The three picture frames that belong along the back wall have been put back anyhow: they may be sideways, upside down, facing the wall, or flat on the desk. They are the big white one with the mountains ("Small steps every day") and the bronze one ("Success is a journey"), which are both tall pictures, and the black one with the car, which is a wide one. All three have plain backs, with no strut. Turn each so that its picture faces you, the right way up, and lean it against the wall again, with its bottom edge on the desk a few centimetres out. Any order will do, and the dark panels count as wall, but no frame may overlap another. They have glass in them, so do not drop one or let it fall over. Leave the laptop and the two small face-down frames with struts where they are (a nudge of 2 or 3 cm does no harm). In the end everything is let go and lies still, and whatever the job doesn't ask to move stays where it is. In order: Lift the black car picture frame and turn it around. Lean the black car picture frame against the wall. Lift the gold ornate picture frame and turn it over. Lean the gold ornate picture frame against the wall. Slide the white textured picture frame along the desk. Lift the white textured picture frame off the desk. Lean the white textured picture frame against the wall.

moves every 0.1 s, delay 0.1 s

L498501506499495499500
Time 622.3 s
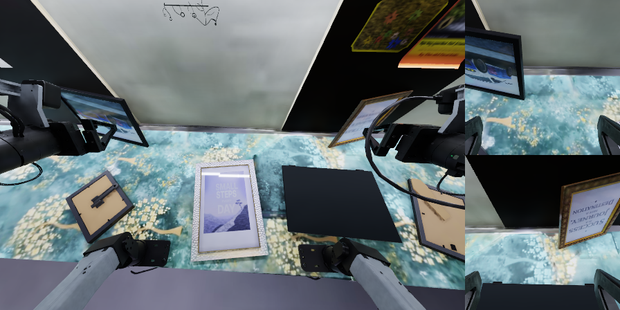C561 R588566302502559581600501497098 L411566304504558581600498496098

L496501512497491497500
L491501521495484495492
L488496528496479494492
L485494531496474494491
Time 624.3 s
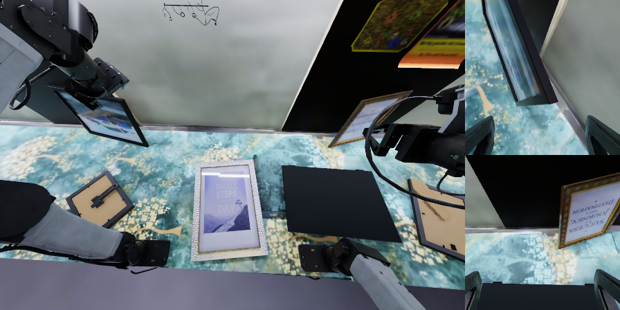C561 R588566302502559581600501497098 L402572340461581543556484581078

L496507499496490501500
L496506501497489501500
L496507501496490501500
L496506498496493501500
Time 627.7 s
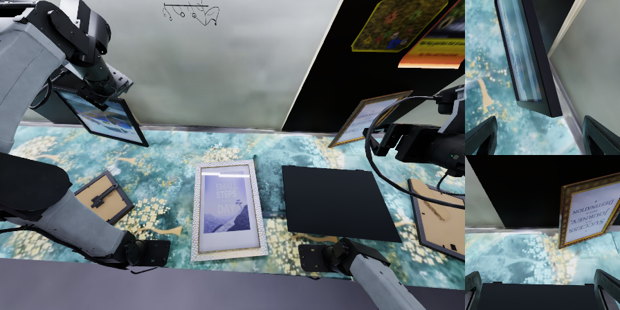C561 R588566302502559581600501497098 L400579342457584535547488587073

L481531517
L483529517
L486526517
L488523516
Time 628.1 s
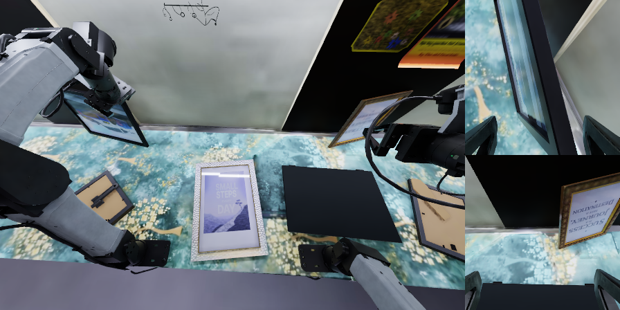C561 R588566302502559581600501497098 L394588345456583533546490588073

L491516509501500500491
L493510501499498500491
L494506493497495501483
L493505488496493502487
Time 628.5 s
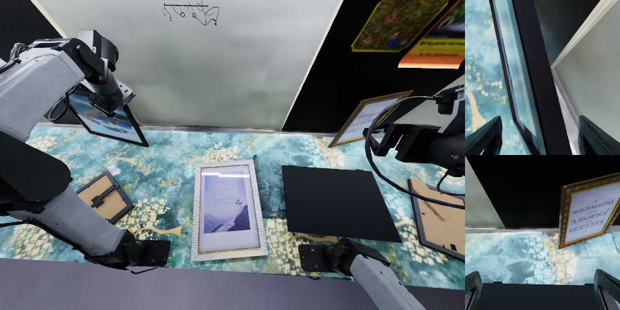C561 R588566302502559581600501497098 L392591347455583533546489588062

L491504483494490503480
L491503481493489503486
L492502484494491503492
L492501484494491503486
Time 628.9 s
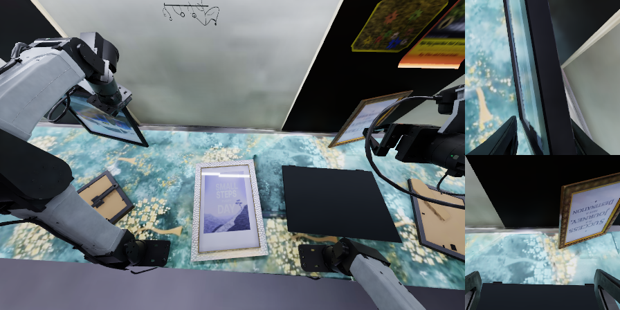C561 R588566302502559581600501497098 L391592344453584527540493592039

L493501484494492504487
L493500485494492504493
L493501487495493503500
L493501487495493503491
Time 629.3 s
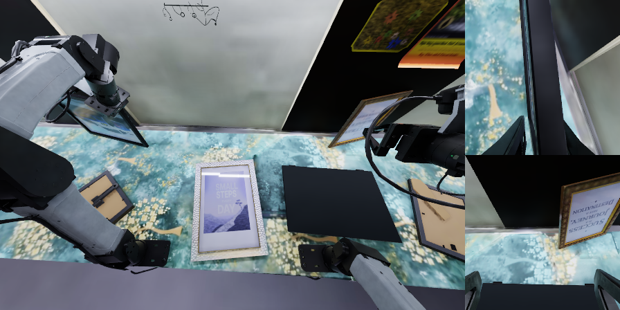C561 R588566302502559581600501497098 L390591340449584521533497594026

L493501486495493503492
L494501488495494503500
L495501490496496503482
L496501493496497502482
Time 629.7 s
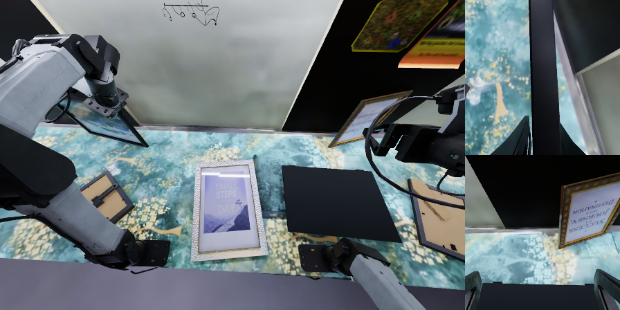C561 R588566302502559581600501497098 L389591338447583516528499596015

L497502497498498501489
L497502498498499501489
L498502498499499501489
L498502498
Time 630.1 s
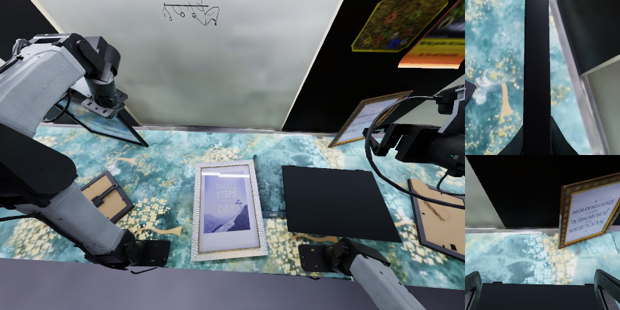C561 R588566302502559581600501497098 L388591337446583514527501596012

L498502498
L497502498
L497502498
L498502498
L498502498
L498502498
L498502498
L498502498
L498502499
L498502499
L499502499
L499502499
L495493494500499503490
L491484488502498506490
L489471482504498508490
L486458477506497510490
L486459480506498510490
L490450477506500510490
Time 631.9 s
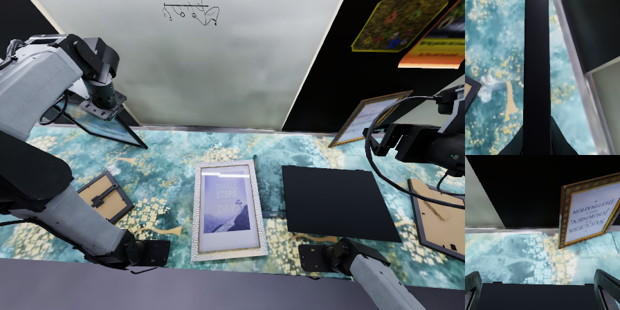C561 R588566302502559581600501497098 L389590334446583513527502596012

L493444474507503510490
L500442468507509509490
L506444462508514509490
L507451465507515508490
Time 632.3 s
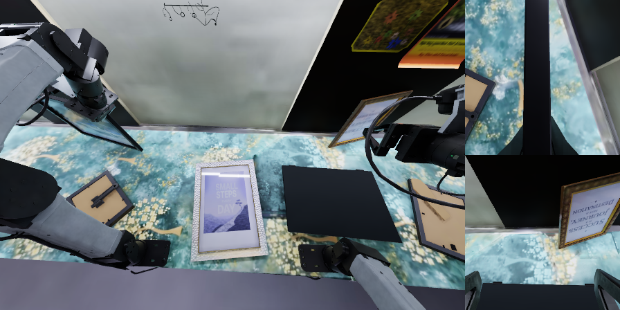C561 R588566302502559581600501497098 L389583326446583516531502595012

L510458470507517507490
L511464478508517507490
L510470482508516506490
L506471490509513506490
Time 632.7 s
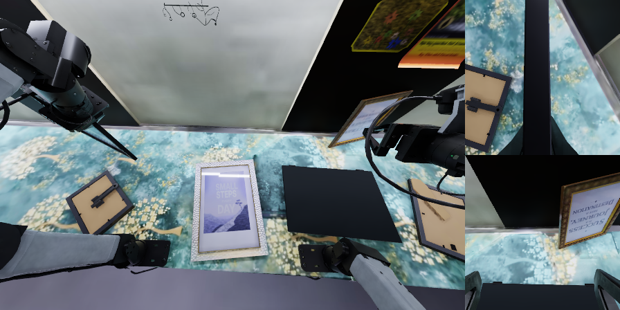C561 R588566302502559581600501497098 L394576314449583523545503589012

L503471495511511506490
L502472497511510506490
L502473497511509505490
L502472499512508505490
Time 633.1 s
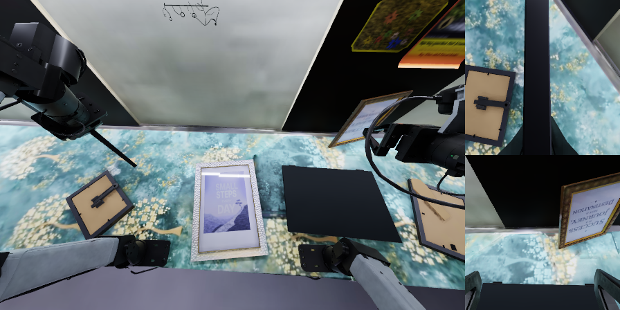C561 R588566302502559581600501497098 L397575309452583527555505583012

L501473501513507505490
L500474501513506505490
L500474502513506505490
L500473503514506505490
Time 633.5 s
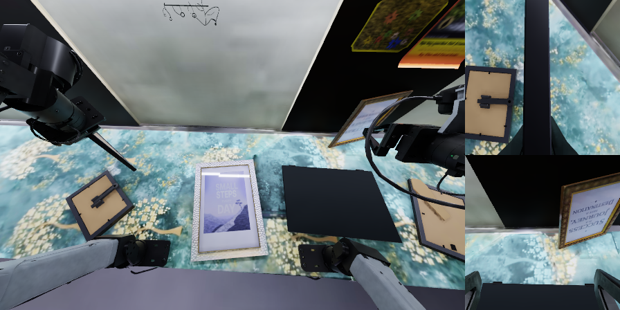C561 R588566302502559581600501497098 L399575305454584530561505579012

L499473506514504505490
L498473509514503504490
L496474511514501504490
L496474511514501504490
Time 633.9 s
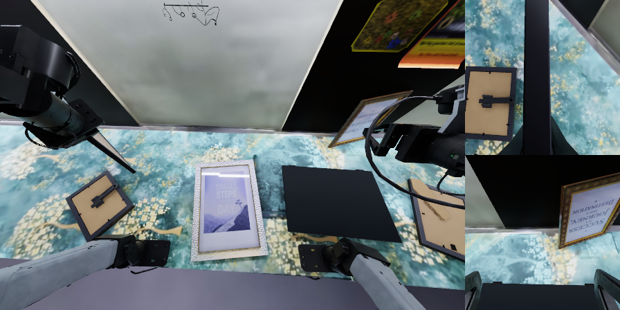C561 R588566302502559581600501497098 L400574304455584531564505577012

L495474511514501505490
L495474511514500505490
L495474511514500505490
L495474511514500504490
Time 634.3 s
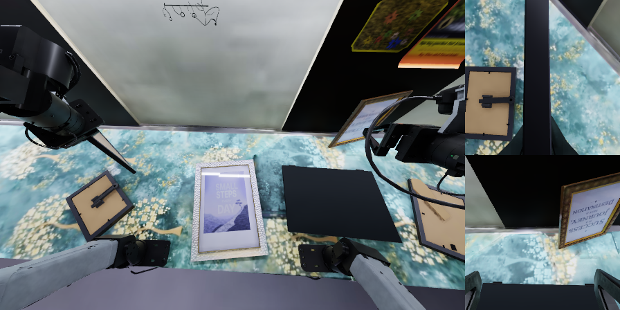C561 R588566302502559581600501497098 L400574304456584532564505576012

L495474511514500504490
L495474511514500504490
L495474511514500505490
L495474511514500505490
L495475511514500504490
L495476511513500504490
L495477511513499504490
L495478511512499504490
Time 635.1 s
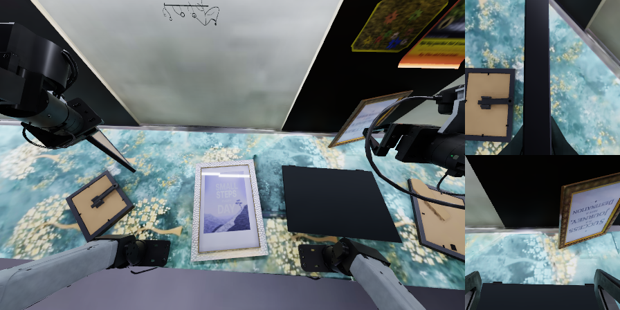C561 R588566302502559581600501497098 L400573304456583533565504576012

L495478511512499504490
L495478511512499504490
L495478511512499504490
L495478511512499504490
L495478510512499504490
L495481508510499504490
L495485507507499504490
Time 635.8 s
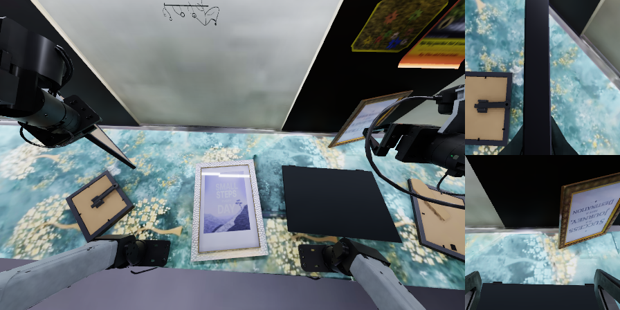C561 R588566302502559581600501497098 L400571305455581538565500576012

L496490505505499503490
L497493504503500503490
L498494504503500502490
L498494505503500502490
L497494504503500502490
L497494504503499502490
L498494504503499502490
L498494504503499502490
L497494504503499502490
L497494504503499502490
L497494504503499502490
L504501493500504501490
L512508482498508499490
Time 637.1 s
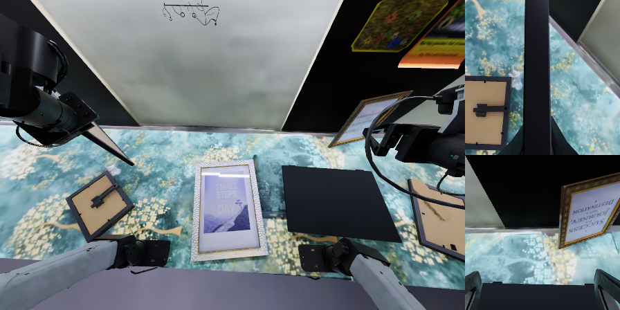C561 R588566302502559581600501497098 L400570305454580540565500576012

L519515472495512498490
L516515477494510498490
L518514479493515497490
L520513479493521497490
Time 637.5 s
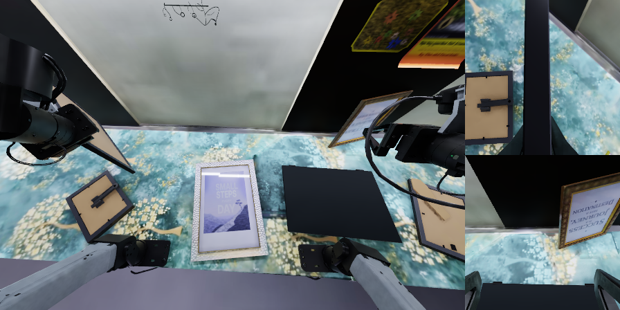C561 R588566302502559581600501497098 L404570298458580543572500570012

L524513476495526497490
L527510475497530497490
L529509479498531497490
L530510483499532498490
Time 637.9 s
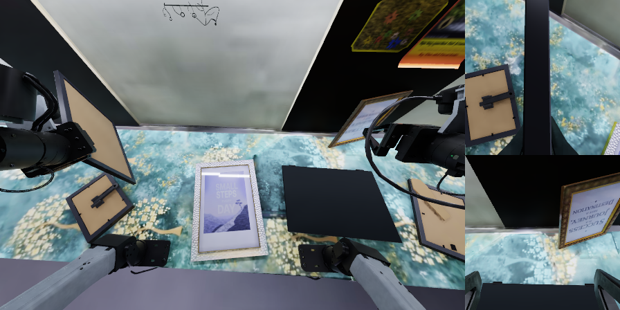C561 R588566302502559581600501497098 L408571290468580550585501553012

L531511488499533498490
L532510490501533498490
L533506494503533498490
L535504497505534498490
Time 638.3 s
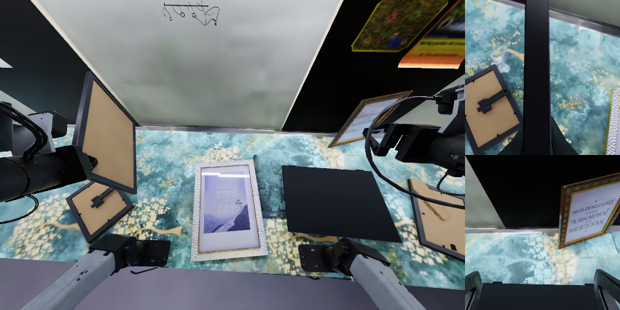C561 R588566302502559581600501497098 L414573282481580557596503528012

R494500500498500504500 L537501501507534497490
R488500500495499509500 L538499504508534497490
R479501500491499515494 L540495507510534496490
R471499499489499519494 L541492510512535495490
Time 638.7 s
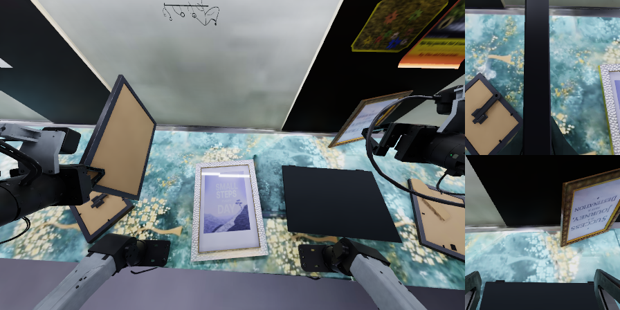C561 R587567302500561579600505496097 L420575277495579562600506501012

R465501498487499522492 L542489513515535495490
R464503496486499524495 L543487514517535494490
R464504496484500525493 L543485516519535494490
R464505497483500525495 L543482518520534494490
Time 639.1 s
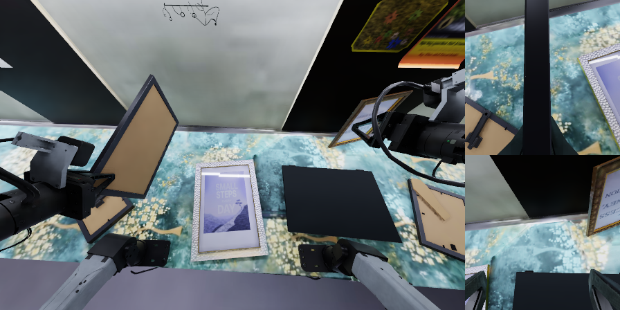C561 R578566303486568572597524497088 L426575276511574566596509474012

R462503497483500525493 L543480520522534494490
R462503497484500525495 L544480522524535494490
R461501497484500525493 L543480523526535494490
R461500498483500525495 L543478523528535494490
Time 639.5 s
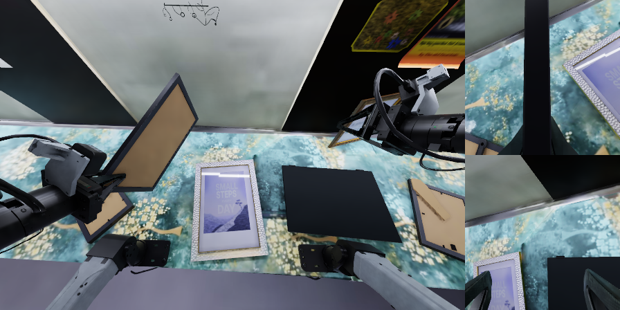C561 R568568304469573561589544492079 L432576277525567570588515454012

R460498498483499525493 L542476524530535494490
R460497498483500524495 L542474524531534493490
R460495497482500524493 L540473524532534494490
R460492497482500524495 L539472524533534494490
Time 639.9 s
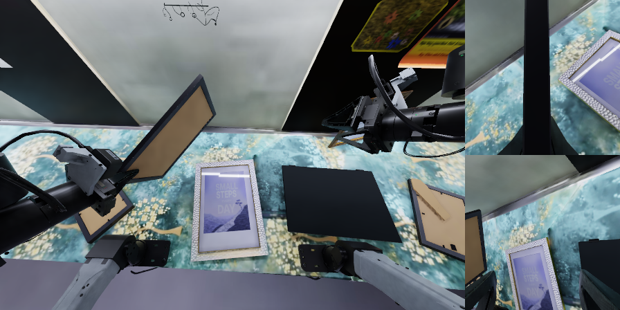C561 R557568305452573549577561484071 L437579282538558572576525440012

R461489497482500524500 L537472523533534495490
R460488497481500524500 L536473522533534495490
R460486496481500524500 L534475521533534496490
R461485496481499524500 L533477520533534497490
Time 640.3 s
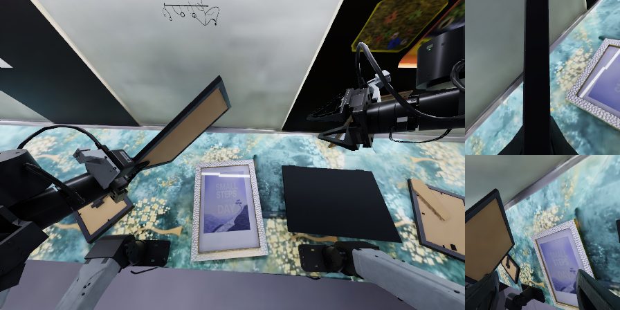C561 R546566306437568538563573473068 L441581289549545574564539434012

R462483496481499524500 L529480519533533498490
R463480498481499524500 L527482519533532499490
R464478500482498523500 L524484517533531500490
R468477501484498521500 L523484514531529500490
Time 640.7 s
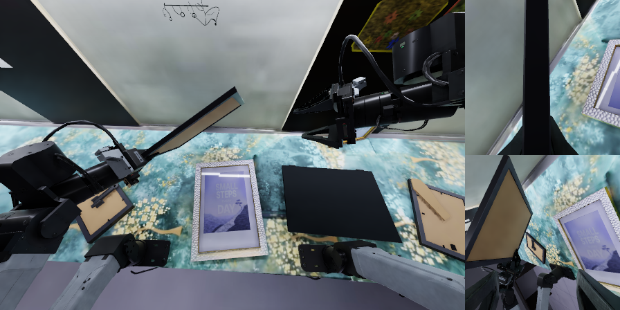C561 R535563306424559526546578458068 L443585298559535572551553432012

R475480501488498517500 L522482507527526499490
R480483500490498514500 L522479502525525498490
R484485499492497511500 L521480499523524498490
R486487500494497510500 L520485497519523497490
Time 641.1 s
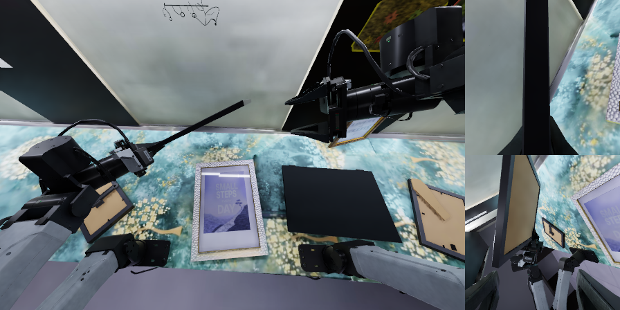C561 R529559306415550519534578448068 L444586305565527571541566437012

R488489500495497508500 L518489495515522497490
R489491499496497507500 L517490492512520497490
R491493499497498505500 L516490491511519497490
R493494499499498504500 L516491491510518497490
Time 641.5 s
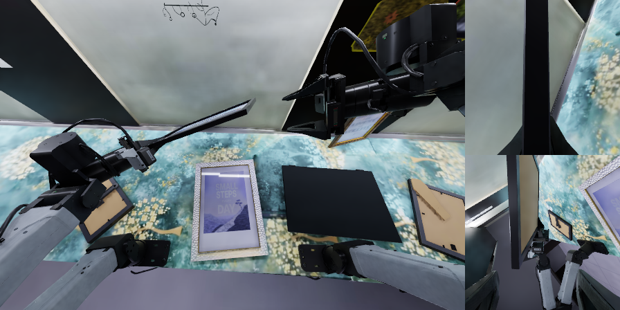C561 R527557307412545516530578445068 L445587309568522569535573442012

R495495499500498503500 L516494491509518497490
R496496499500498502500 L515495490508517496490
R496497499500498502500 L515494487506516495490
R496497499 L515493485505516495490
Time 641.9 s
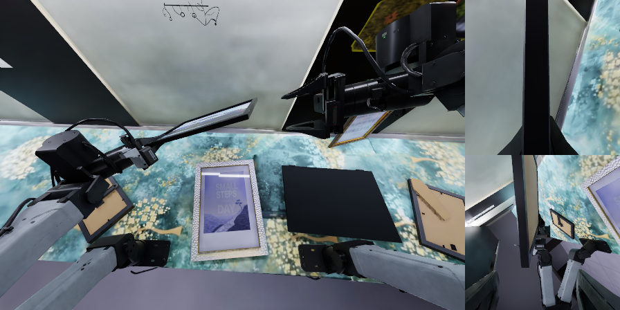C561 R526557307412544516529578444068 L445587311570520569532577445012

R496497499 L515492484504516495490
R496497498 L515493484503515495490
R496497498 L515494484502515494490
R496497498 L514494484502515494490
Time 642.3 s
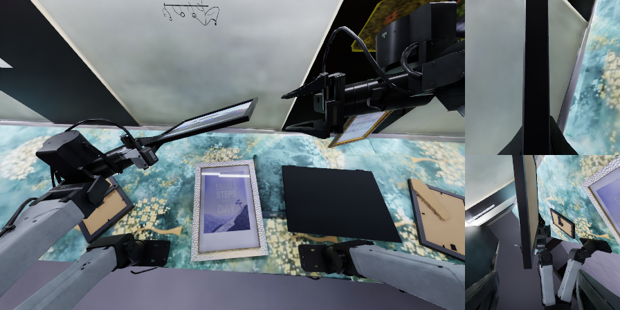C561 R526557307412544516528578444068 L445586311570519569531578446012

R497498499 L514494484502515494490
R497498499 L514495484502515494490
R497498499 L515495484502515494490
R497498499 L515495484501515494490
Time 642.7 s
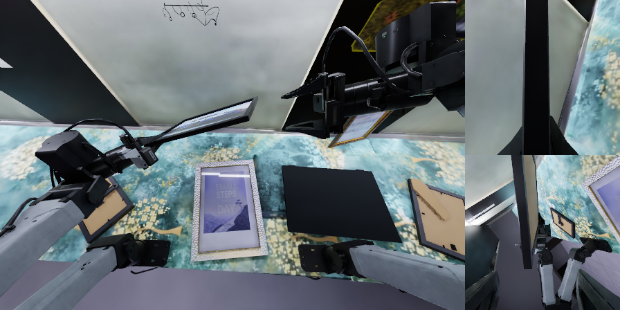C561 R526557307411544516528578444068 L445586311570519569531579447012

R497498499 L514496484501515494490
R497498499 L515496484501515494490
R498498499 L515496484501515494490
L514496484501515494490
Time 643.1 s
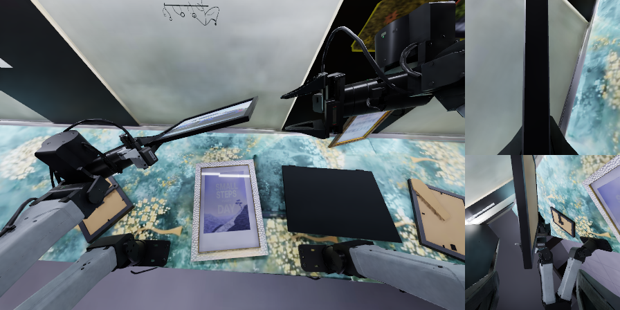C561 R525556306411543515528578445068 L445586311570518569531579448012

L514497484500515494490
R500500500 L500500500500500500490
hold
hold
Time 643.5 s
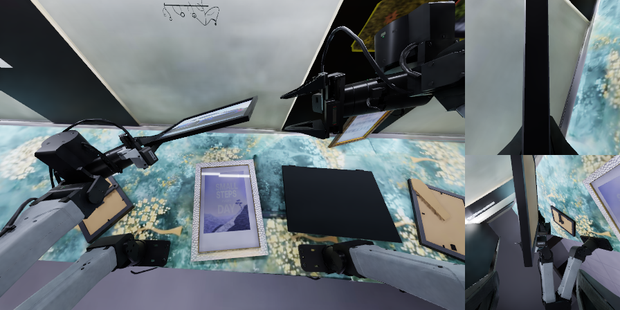C561 R525556306411543515528578445068 L444586312568519571531580449012

L506497494500506497490
L511494491501509496490
L513492490502511496490
L513493490502511496490
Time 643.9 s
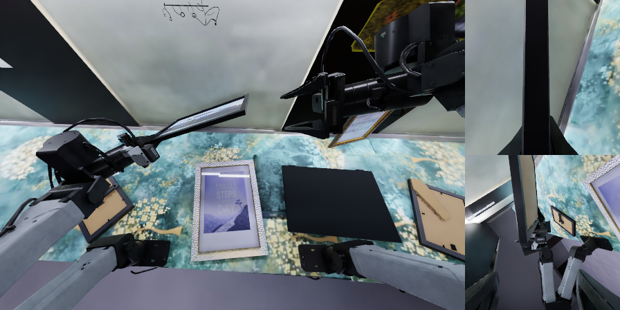C561 R525556306411543515528578445068 L442588313563522575533580449012

R496504507500498501500 L513492490502511496490
R493507513500497501500 L513492490502511496490
R488511523500494502500 L513492490502511496490
R484513528501492503500 L513492490502511496490
R482513530502491504500 L513492490502511496490
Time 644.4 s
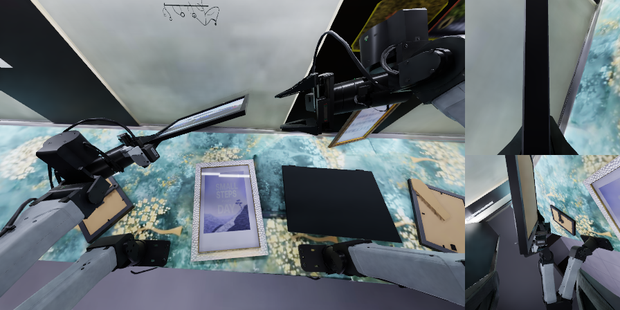C561 R523559311410542511529577443068 L442588313563522575533580450012

R482513530503490504500 L513492490502511496490
R482512529503490504500 L513492490502511496490
R482511529503490505500 L513493490502510496490
R480513521501491504500 L511493492502509497490
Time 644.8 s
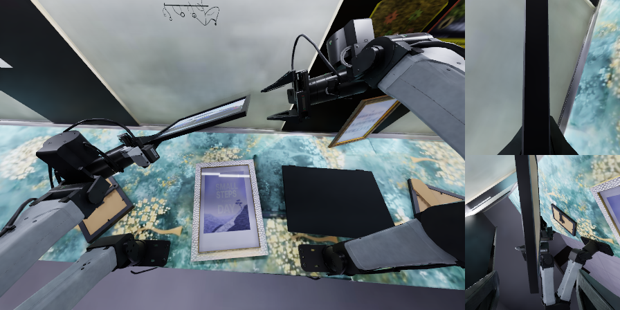C561 R517565323408538503531579447068 L443587313564521574532580449012

R478514515500492503500 L509494493501507497490
R474513505499494502500 L507495494501506497490
R472510500500497502500 L507496495501506498490
R479506498 L507496495501506498490
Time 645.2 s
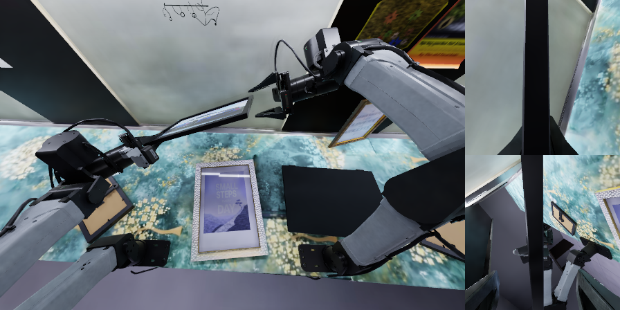C561 R509570329407536496533580450068 L443587312566520572532580449012

R482507499 L506496495501505498490
R485503501 L506496495501505498490
R486502501 L506496495501505498490
R487502499 L506496495501505498490
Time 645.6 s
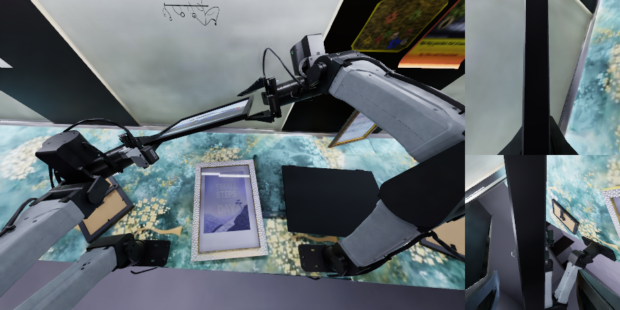C561 R503573328406534494532580450068 L444587312567520572532580449012

R493501500 L506496495501505498490
R495501500501502498500 L506496495501505498490
R496501500501502498500 L506497496501505498490
R494502499 L504498497500503498490
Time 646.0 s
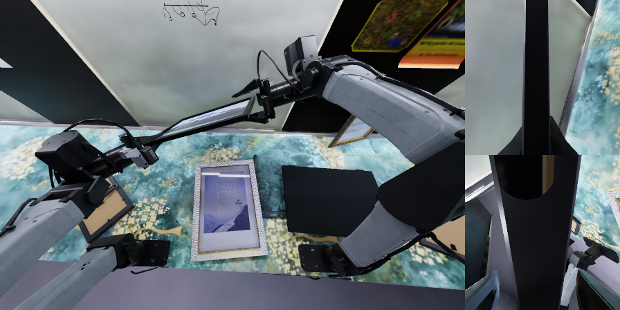C561 R499573328406534494532580450068 L444586312568519571531580449012

R493504499 L502499498
R491504498 L503500498
R493505497500501499460 L503500498
R495504496499501499460 L503500498
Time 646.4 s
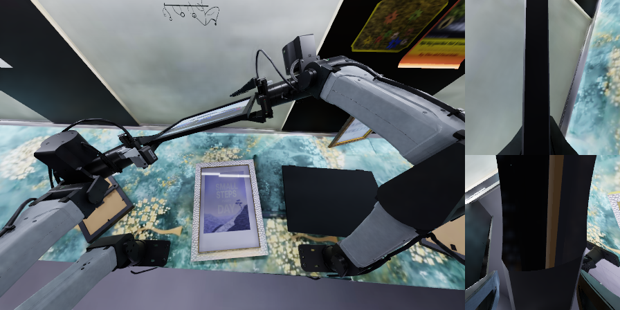C561 R498573329406534496532581451058 L444586312568519571532579448012

R496504495498500499460 L503500498
R497503494498500498471 L503499498
R497503494498500498482 L503500497
R497502494499500499488 L504501497
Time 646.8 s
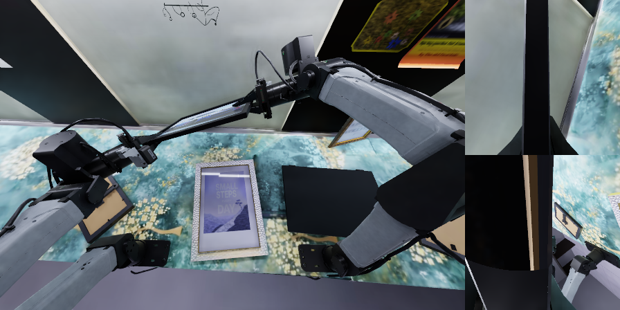C561 R498574329406534496532581450013 L443586312568518571532580449012

R497501494499500499488 L504501497
R497502494499500499488 L504501497
R497502494 L504501497
R497502494 L504501497
R497502495 L504501497
R497502494 L504501497
R497501495 L503501497
R497501495 L503501497
